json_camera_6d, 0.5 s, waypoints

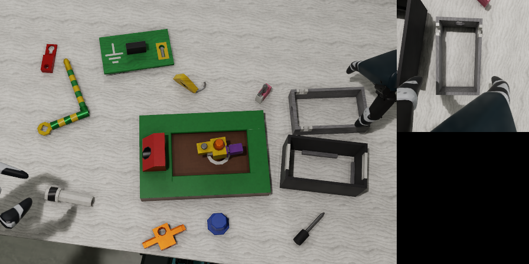R 290 -71 979, -25 29 92, -6 -96 28, 90, tips -3 32 200, 4 135 199, -12 80 139, -35 88 135, -57 99 133. L -261 85 801, 93 -10 35, -30 -74 61, 39, tips -16 76 182, -7 168 173, 5 111 123, 28 117 119, 51 127 115. Camera 1006, 0 -33 -94
{"right": {"position": [0.290, -0.071, 0.979], "rotation": [-0.966, -0.012, -0.259, -0.065, -0.956, 0.285], "gripper": 0.090, "thumb": [-0.003, 0.032, 0.200], "index": [0.004, 0.135, 0.199], "middle": [-0.012, 0.080, 0.139], "ring": [-0.035, 0.088, 0.135], "little": [-0.057, 0.099, 0.133]}, "left": {"position": [-0.261, 0.085, 0.801], "rotation": [-0.199, 0.669, 0.716, -0.301, -0.737, 0.605], "gripper": 0.039, "thumb": [-0.016, 0.076, 0.182], "index": [-0.007, 0.168, 0.173], "middle": [0.005, 0.111, 0.123], "ring": [0.028, 0.117, 0.119], "little": [0.051, 0.127, 0.115]}}

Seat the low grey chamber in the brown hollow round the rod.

{"right": {"position": [0.282, -0.048, 1.038], "rotation": [-0.965, -0.030, -0.261, -0.057, -0.946, 0.318], "gripper": 0.095, "thumb": [-0.003, 0.032, 0.200], "index": [0.004, 0.135, 0.199], "middle": [-0.012, 0.080, 0.138], "ring": [-0.035, 0.088, 0.135], "little": [-0.057, 0.099, 0.133]}, "left": {"position": [-0.261, 0.085, 0.801], "rotation": [-0.199, 0.669, 0.716, -0.301, -0.737, 0.605], "gripper": 0.045, "thumb": [-0.016, 0.076, 0.182], "index": [-0.007, 0.168, 0.173], "middle": [0.005, 0.111, 0.123], "ring": [0.028, 0.117, 0.119], "little": [0.051, 0.127, 0.115]}}
